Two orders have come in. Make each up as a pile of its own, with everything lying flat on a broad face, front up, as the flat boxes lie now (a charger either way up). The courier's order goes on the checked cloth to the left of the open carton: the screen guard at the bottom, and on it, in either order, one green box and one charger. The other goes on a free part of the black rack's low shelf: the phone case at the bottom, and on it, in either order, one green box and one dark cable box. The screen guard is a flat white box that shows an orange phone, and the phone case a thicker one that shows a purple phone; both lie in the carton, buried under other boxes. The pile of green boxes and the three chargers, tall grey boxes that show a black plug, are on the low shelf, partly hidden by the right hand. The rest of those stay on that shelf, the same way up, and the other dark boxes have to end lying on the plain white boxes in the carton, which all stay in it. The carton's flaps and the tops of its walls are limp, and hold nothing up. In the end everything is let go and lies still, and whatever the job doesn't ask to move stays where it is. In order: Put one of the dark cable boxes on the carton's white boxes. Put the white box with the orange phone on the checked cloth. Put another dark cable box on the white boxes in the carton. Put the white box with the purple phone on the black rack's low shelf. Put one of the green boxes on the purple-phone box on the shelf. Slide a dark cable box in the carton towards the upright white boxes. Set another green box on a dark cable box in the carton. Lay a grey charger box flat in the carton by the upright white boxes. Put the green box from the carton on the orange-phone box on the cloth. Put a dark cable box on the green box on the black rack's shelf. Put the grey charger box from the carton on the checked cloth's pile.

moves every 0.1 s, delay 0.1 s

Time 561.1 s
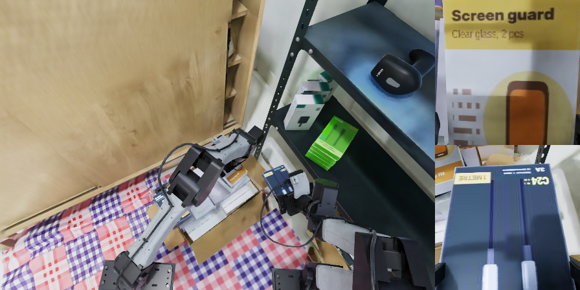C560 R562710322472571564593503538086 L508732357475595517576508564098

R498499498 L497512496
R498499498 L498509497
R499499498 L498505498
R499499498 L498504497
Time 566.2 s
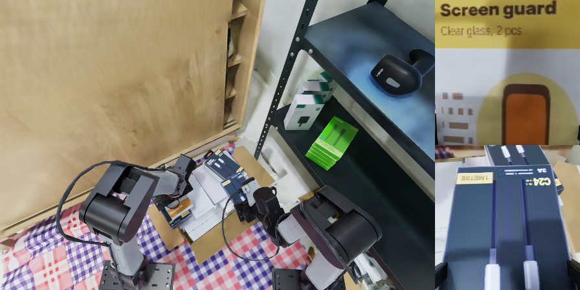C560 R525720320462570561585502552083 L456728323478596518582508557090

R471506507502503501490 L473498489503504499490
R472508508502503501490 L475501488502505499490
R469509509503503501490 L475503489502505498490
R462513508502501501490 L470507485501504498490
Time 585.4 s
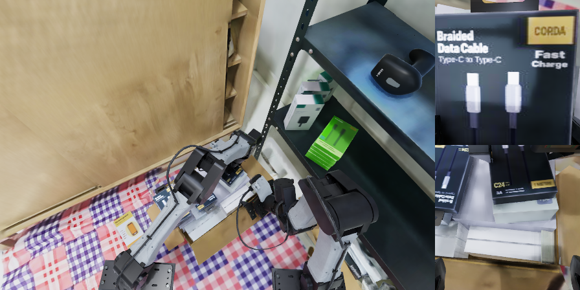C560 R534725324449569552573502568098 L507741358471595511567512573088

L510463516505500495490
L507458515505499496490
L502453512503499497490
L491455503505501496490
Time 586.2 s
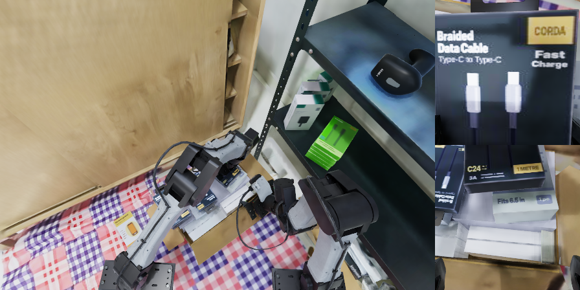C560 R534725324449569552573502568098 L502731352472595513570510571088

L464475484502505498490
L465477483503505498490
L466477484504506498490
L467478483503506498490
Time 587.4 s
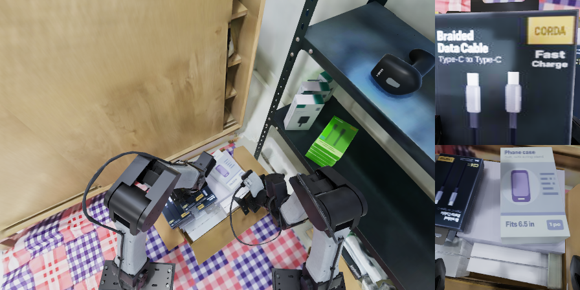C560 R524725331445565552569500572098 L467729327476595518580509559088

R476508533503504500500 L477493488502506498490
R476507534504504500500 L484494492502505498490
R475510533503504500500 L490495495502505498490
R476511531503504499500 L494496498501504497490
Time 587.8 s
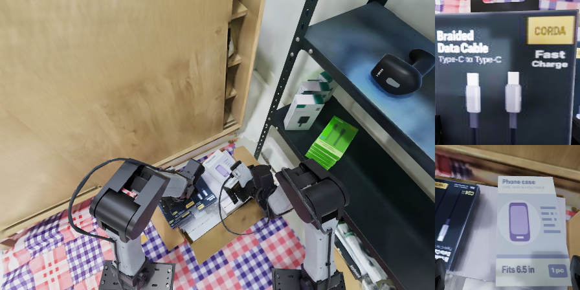C560 R516725340444561555569497573098 L461730322476595519582509556088

R476512532503504499500 L496494501502503497490
R475512533503504499500 L499492504502502497490
R477513532503503499500 L500491504502501497490
R479512532503504500500 L501491505503500496490
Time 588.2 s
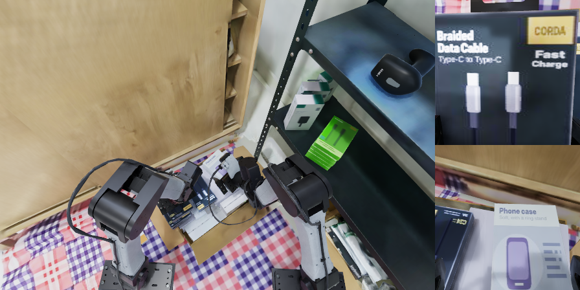C560 R505726351443558559568493573098 L460731321476595519584510553088

R482513531502504500500 L501491505503500496490
R485513528502504499500 L501491505503500496490
R487512524502504499500 L500491505503500496490
R493511516501504499500 L500491505503500496490
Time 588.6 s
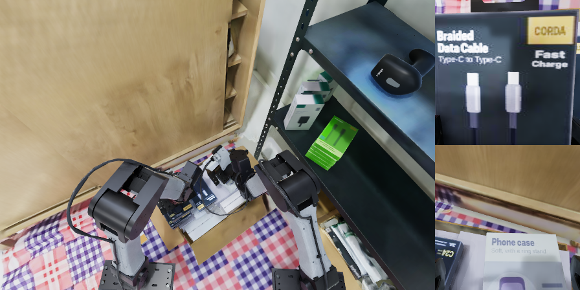C560 R500727359443556561569491572098 L460731321476595519584510553088

R501515512500503499500 L500491505503499496490
R507518510499503499500 L501491505503499497490
R510519511499503499500 L501491505503499497490
R509517511 L501491505503499496490
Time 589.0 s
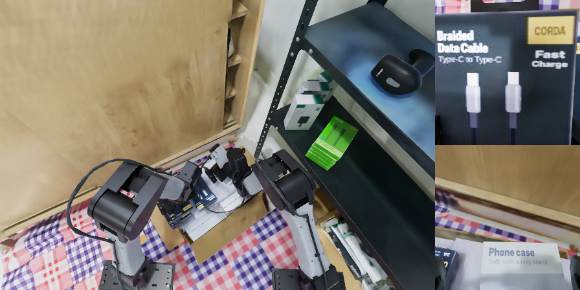C560 R498729361444556561569491572098 L460731321476595519584510553088

R511514514501503500500 L501491505503499496490
R510513514502503501500 L501491505503499496490
R510513513 L501491505503499497490
R508513511 L501491505503499497490
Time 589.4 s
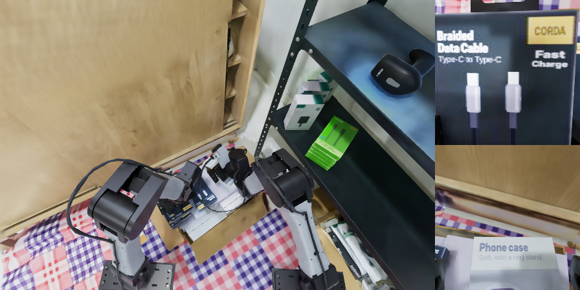C560 R500731362445555562570491570098 L460730321477595519584510553088

R507511510 L501493504502500497490
R504508509 L500495503
R503507508 L500495503
R503508508 L500495503
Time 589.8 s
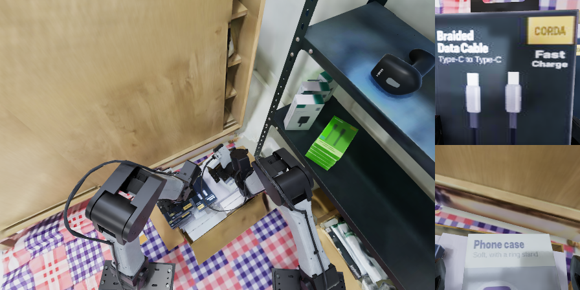C560 R501732363445555562571491570098 L460730322478595520584509553088

R504508508 L501495503
R504508508 L501495503
R504508508 L500496502
R504508508 L500497501
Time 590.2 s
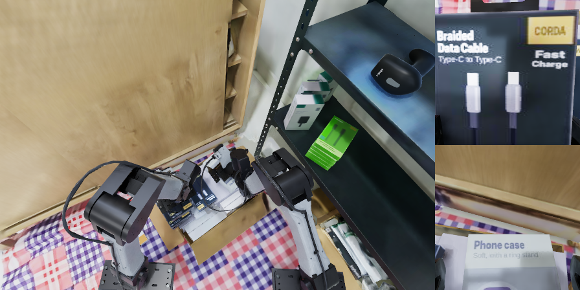C560 R501732363445555562571491570098 L460729322478595520584508553088

R504508508 L500497501
R504508508 L500496502
R504508508 L500496502
R504507505 L500497502
R502503503 L500497502
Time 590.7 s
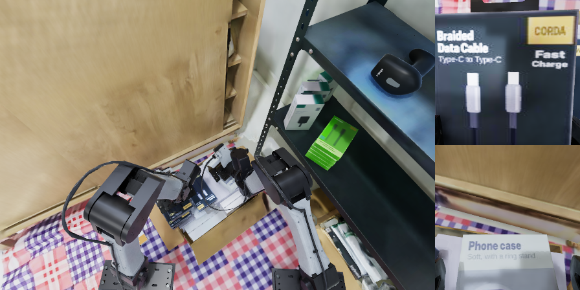C560 R502734364445555563571491570098 L460729322478595520584508553088

R500500502 L500497501
L500497502
L500497501
L500497501
R504510494496499496500 L500497501
R508520488492498493500 L500497502
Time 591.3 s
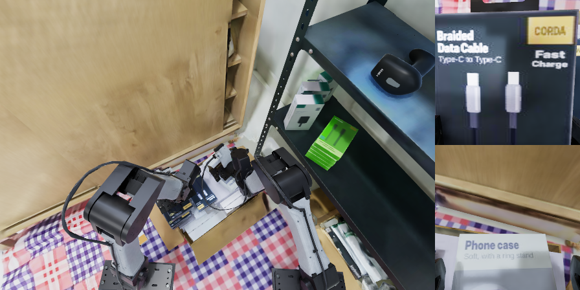C560 R502734364445555563571490570098 L460729322478596520584508553088

R511523486490498492500 L501497502
R513519490492498493500 L501498502
R513512496496499495500 L501498501
R513506501498500497500 L501498501
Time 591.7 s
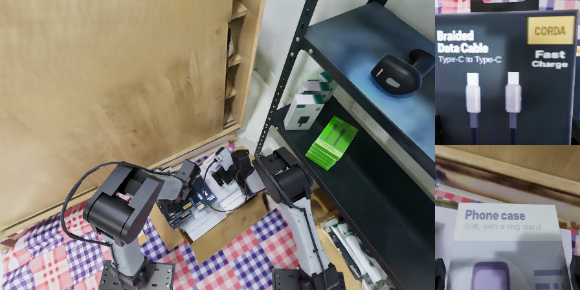C560 R506740361449565557569492571098 L460729322479596520584507553088

R510504501 L500498501
R509504500 L500498501
R511508498496501497500 L501498501
R512511495495501497500 L500498501
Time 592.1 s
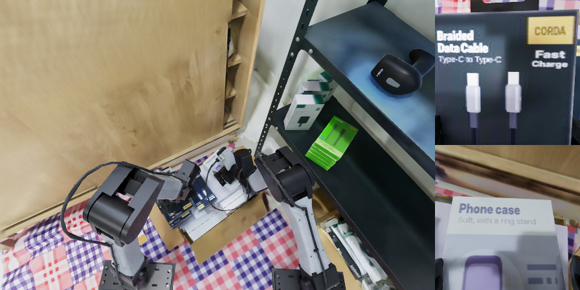C560 R507741361448566555568493573098 L460729322479596520584507553088

R513511495494502497500 L500498502
R512510495495502497500 L500498501
R512510495495502497500 L500498501
R512510494495501497500 L501498502
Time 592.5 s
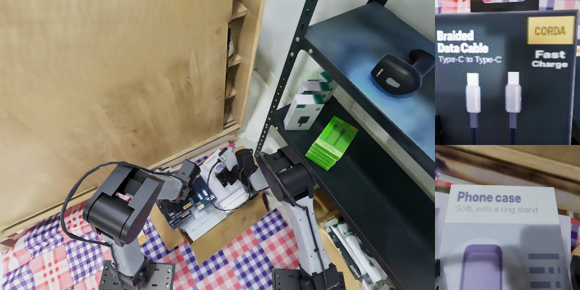C560 R509742360449568553568495573098 L460729322479596520584507553088

R513510493494501497500 L501498501
R512510494494501497500 L501498501
R510507496496501498500 L501498501
R507504497 L501498501
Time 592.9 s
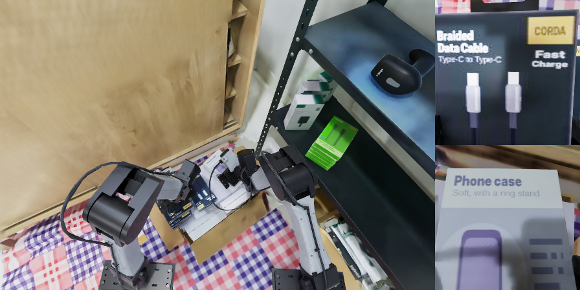C560 R511745359450571549568498573098 L460729322479596520584507553088

R506503498 L500498502
R506504498
R507504498
R507504498
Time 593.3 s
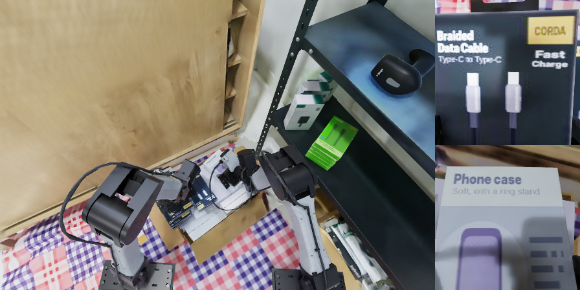C560 R511745358450571549568498573098 L460729322479596521584507553088

R507504498
R506504498
R507504498
R506504498
R506503498
R506503498
R506504498
R507506496498501497500
R509508493496501497500
R508507494497501497476
R505505495498501498476
R502497499500501498479
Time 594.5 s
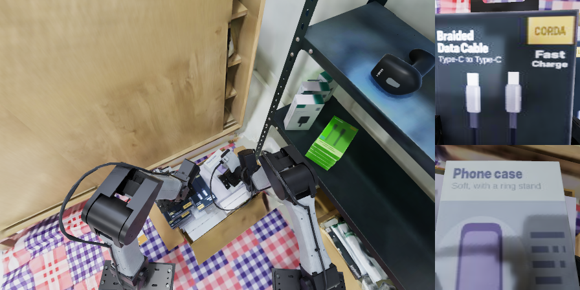C560 R512745358450572548568498573096 L460729322479596521584506553087

R499489502502500499479
R498482504501500499479
R496474506
R495460505500500499490
R495447504
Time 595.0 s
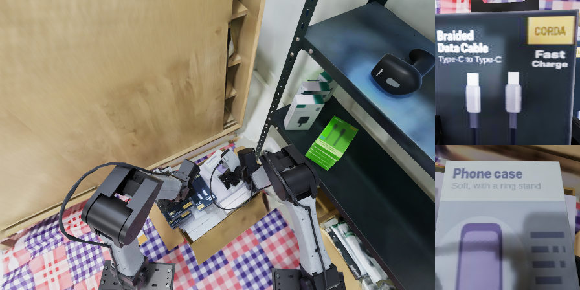C560 R512744357452575546568499574096 L460729322479596521584506553087

R495436502506504503490
R494428499512507507490
R495427495513509509490
R493443497509507508490
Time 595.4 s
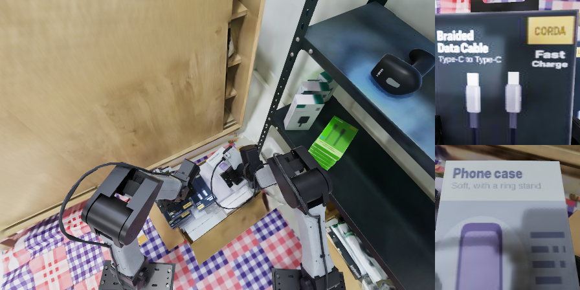C560 R515733355455575549571497571096 L460729322479596521584506553087

R493446494508508509490
R495444491509509510490
R496436487510511510490
R493444495510508509490
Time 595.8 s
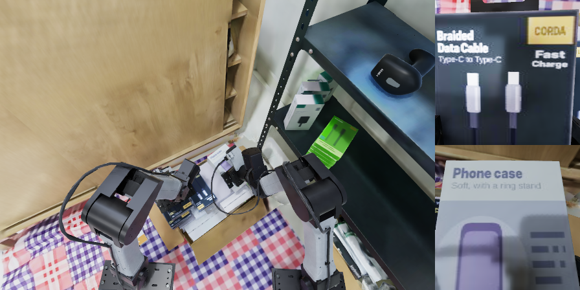C560 R516723351456570556576497565096 L460729322479596521584506553087

R494442496511509510490
R497442493511510510490
R500438487510512510490
R496446494510509510490
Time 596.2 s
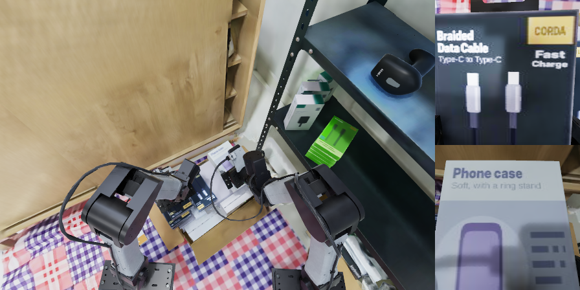C560 R515710347457563564582497558096 L460729322479596521584506553087

R499445494510511510490
R505446489510512509490
R508441484510514510490
R504449491510511509490
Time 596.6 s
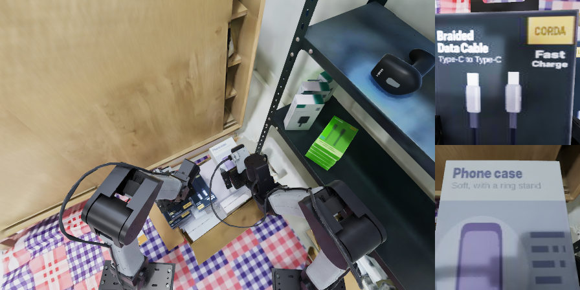C560 R516700344459557571586497551096 L460729322479596521584506553087

R511453492509514508490
R519458487508517507490
R522457484508518507490
R527455486509521508490
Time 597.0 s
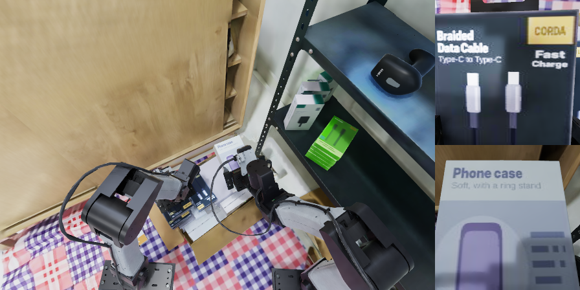C560 R520691340466552578591497541096 L460729322479596521584506553087

R533457486509523507490
R531465488508522506490
R535469488508523506490 L502502500
R539472487507524506490 L504503501
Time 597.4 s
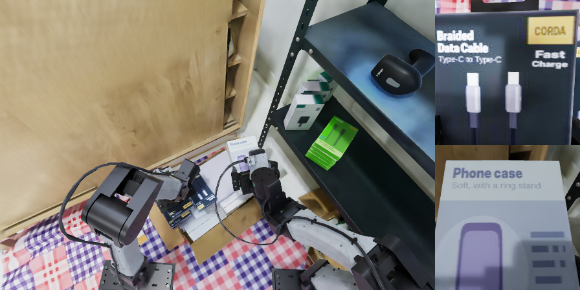C560 R527683335480549585597497524096 L460729323480596521584506553087

R537475487507522505490 L504504502499501501490
R534473490508521505490 L516504510
R533474491508520505490 L528505518
R536474490508521505490 L538505526
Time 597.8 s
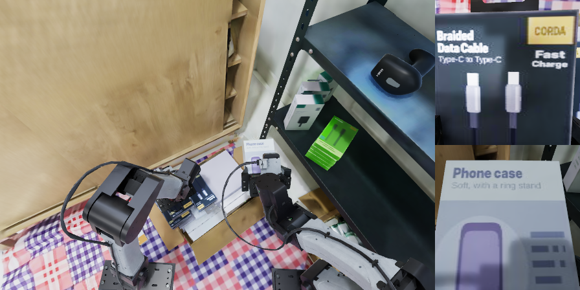C560 R537679331496548588600496506096 L461729324479596520585507553087

R529476493508518505490 L532504522
R531477492508519505490 L531505521
R533478490507519505490 L532506521
R537474489508521505490 L538507526
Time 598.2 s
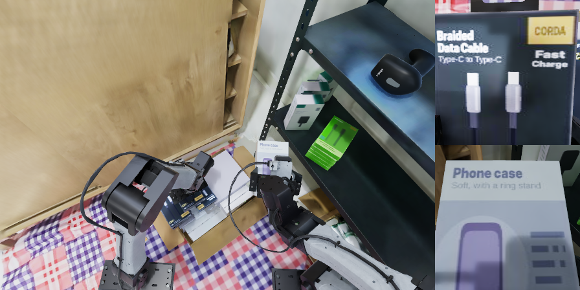C560 R546677327511548587599495490096 L473730332480596520585507552087

R529473493510518506490 L531505521
R532474493510519505490 L531506520500498502490
R537477491509520504490 L533508520499498503490
R543477489508522504490 L538510525
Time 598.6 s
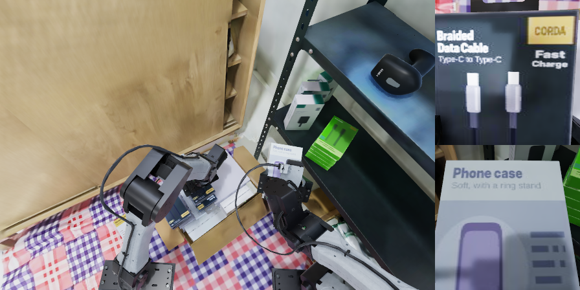C560 R553676324521548585598495479096 L481730338480596519585508552087

R534476492509519504490 L531508519
R536478492509518504490 L530510519
R540479492509519504490 L532512519
R548481489508520503490 L538516522
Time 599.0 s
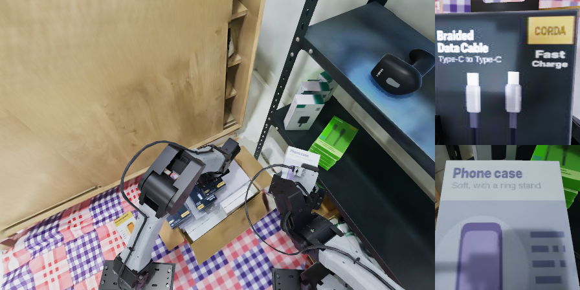C560 R565675320535549580592496462096 L493732346480596518584508553087

R537483491508516502490 L530514516
R537487492506514501490 L530516515
R540493491504513501490 L532520515500500503490
R545497489502513501490 L537525517500500503490
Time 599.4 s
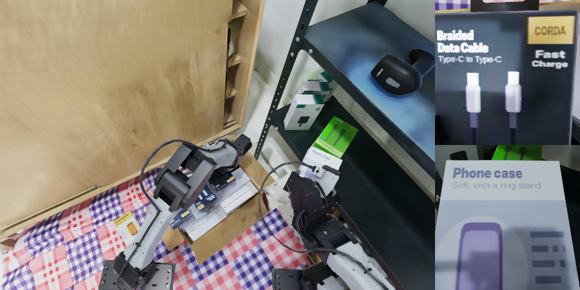C560 R575673318545548576586499450096 L501734351479596518585508553087

R533499491501508500490 L530522511501500503490
R530503493499505500490 L529523510
R532507495498504500490 L529525512501499503490
R538508496498504501490 L533530516502498502490
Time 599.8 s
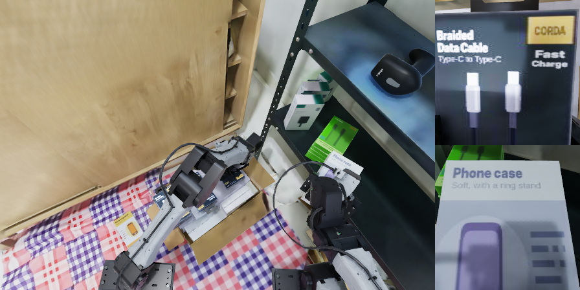C560 R590675315553551567579499438096 L513740357479596518585508553087

R526505497 L525527510502499502490
R525503499499500500490 L514528504501499503490
R528501501500500501490 L506529503501499503490
R537499501500502501490 L503533504
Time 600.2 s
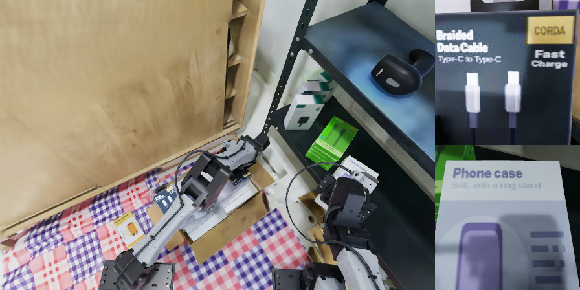C560 R600677313556554563575499434096 L518747360479596518584508553087

R524497502 L500529500500500503490
R523496504501498500490 L500517501501500503490
R528493506502499499490 L504505505503500501490
R537495504501502499490 L507498508504500500490
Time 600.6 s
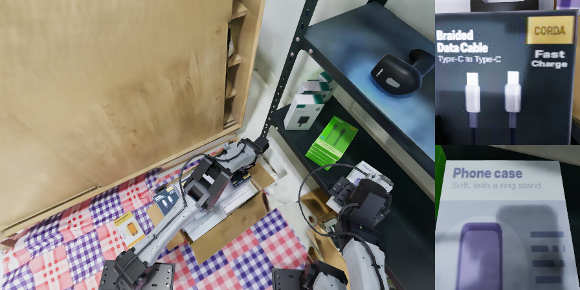C560 R611682311556559557572499430096 L519752361479596518584508553087

R527489506503500498490 L506500506503500501490
R529483509504500498490 L504502503
R535480511505500497490 L500508499
R543482510504502497490 L497512496500500504490
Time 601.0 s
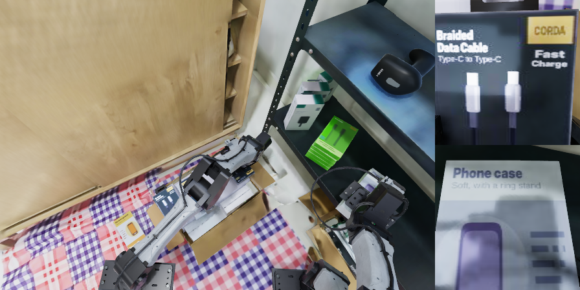C560 R623687309556565551568499427096 L522749364482596521584504554087

R532482509504501496490 L497513494499500504490
R530486508503500497490 L497513495500500504490
R533488507503501497490 L497512496500500503490
R537490506502502497490 L497512496500500503490
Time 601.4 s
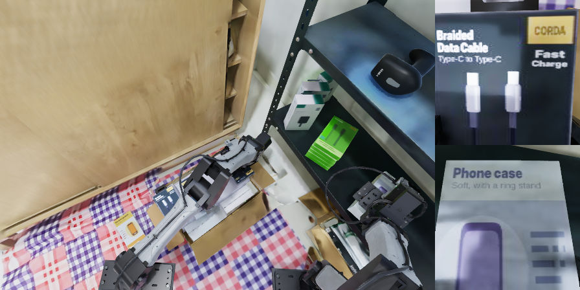C560 R632690308556568547565498424096 L521749364482596521584504554087

R532488506502502497490 L497512495500500504490
R520489505501501497490 L497512494499500504490
R511490504501500497490 L497512495499500504490
R507491503501500497490 L497512495500500504490
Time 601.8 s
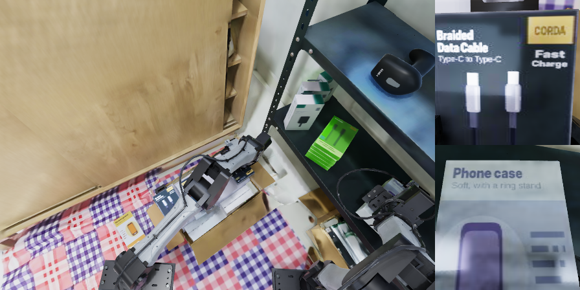C560 R639695305556572541562497422096 L521749364482596521584505554087

R506492502501501497490 L498512496500500503490
R505492502501501497490 L498512496500500503490
R505492501501501497490 L498512496500500503490
R505493499501502497490 L498512496500500503490
